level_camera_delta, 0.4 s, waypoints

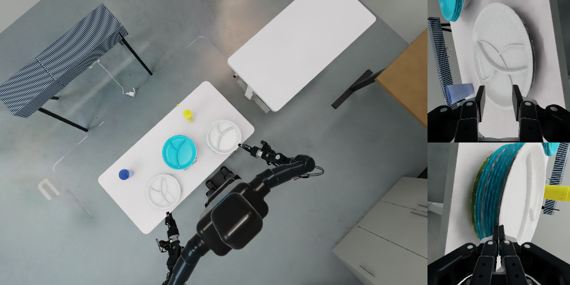R 193 1362 101, -72 57 39, -50 -82 27, 4. L -320 1338 -392, -35 58 74, 25 82 -52, 35. Camera 1461, 0 100 9, 100 0 0

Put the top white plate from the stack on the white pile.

R501499501500500500515 L500500500500500500501
